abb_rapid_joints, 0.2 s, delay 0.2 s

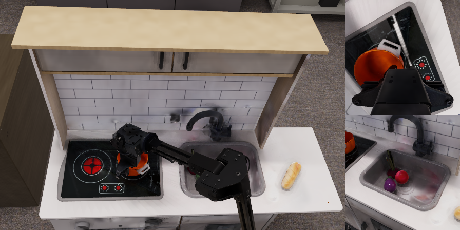R joints 46 23 -1 1 67 164, 263 276 50, 0 1 -100, -88 48 0, 23. Camera -193 257 858, 61 -12 -78, -9 -99 8
MoveAbsJ [45.8,23.3,-1.1,0.8,67.1,163.7], vmax, fine, tool0;
g_MoveTo 22.5;

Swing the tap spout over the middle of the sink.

MoveAbsJ [46.2,19.2,-5.0,0.9,75.6,163.6], vmax, fine, tool0;
g_MoveTo 26.3;
